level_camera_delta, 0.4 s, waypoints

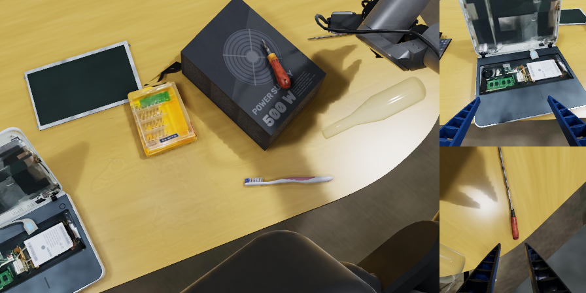R 351 1020 553, 25 88 40, 1 -42 91, 36. L -388 1019 -23, -27 59 76, 94 1 33, 101. Camera 1128, 0 96 28, 100 0 0

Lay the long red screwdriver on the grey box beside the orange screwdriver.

R539530513507486489499
